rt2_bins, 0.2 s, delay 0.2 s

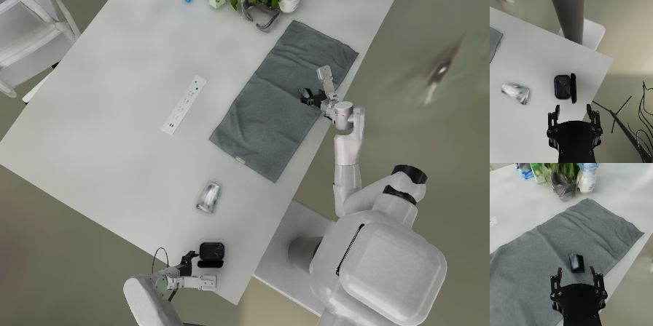R 339 -542 90, 53 -46 -71, -67 -75 -1, 70. L 415 255 106, -24 -28 -93, -46 88 -14, 69. Camera 301 92 1246, 12 -21 -97, -88 -48 0

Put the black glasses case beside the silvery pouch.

0 128 128 128 128 128 128 0 122 124 118 128 128 128 0
